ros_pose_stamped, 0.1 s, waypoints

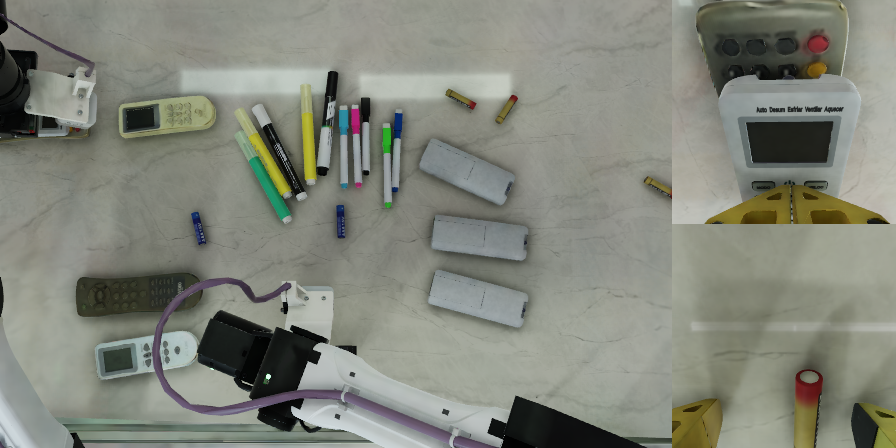R 131 40 13, -1 -2 -100, 0 -100 2, 57. L 453 408 56, 3 21 -98, -100 -1 -4, 0. Camera 151 -1 847, 20 1 -98, 0 -100 -1
right_pose: {position: {x: 0.1314, y: 0.0403, z: 0.0126}, orientation: {x: 1.000, y: 0.000, z: -0.006, w: 0.008}}
right_gripper: {position: 0.0569}
left_pose: {position: {x: 0.4535, y: 0.4078, z: 0.0560}, orientation: {x: -0.708, y: 0.698, z: 0.062, w: 0.086}}
left_gripper: {position: 0.0000}

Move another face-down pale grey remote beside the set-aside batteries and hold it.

right_pose: {position: {x: 0.1275, y: 0.0311, z: 0.0323}, orientation: {x: 1.000, y: 0.000, z: -0.007, w: 0.007}}
right_gripper: {position: 0.0666}
left_pose: {position: {x: 0.4517, y: 0.4066, z: 0.0262}, orientation: {x: -0.706, y: 0.701, z: 0.076, w: 0.065}}
